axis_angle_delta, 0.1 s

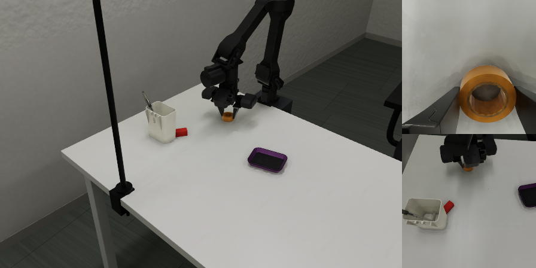R 199 -48 20, -2 2 -100, 18 -98 -2, 36. Camera 1213 609 767, -65 -50 -57, -61 79 0

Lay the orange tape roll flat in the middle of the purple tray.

position: 0.0 0.0 0.6; rotation: -0.26 -0.96 0.07 0.1; gripper: 0.0
